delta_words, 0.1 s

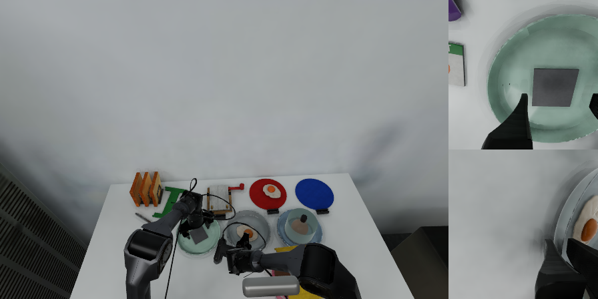R 53 937 375, 16 86 48, 28 -51 81, 21. L -129 916 449, -1 100 -1, 86 1 51, 78. Camera 959, -2 71 70, 100 2 0

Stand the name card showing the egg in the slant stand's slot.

R tipaway 0 open 1 L down 15 near 1 tipaway 0 open 1
